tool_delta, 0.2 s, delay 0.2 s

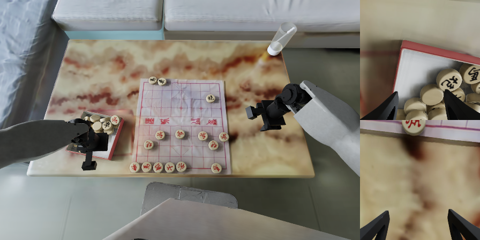R 335 683 268, -14 99 -5, -9 4 100, 67. L -336 739 176, -10 100 0, -99 -10 -7, 52. Base. Head 8 68. Camera 822, 0 93 38, 100 0 0

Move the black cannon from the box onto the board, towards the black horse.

R500500500500500500501 L478535504496498526499 B500500500
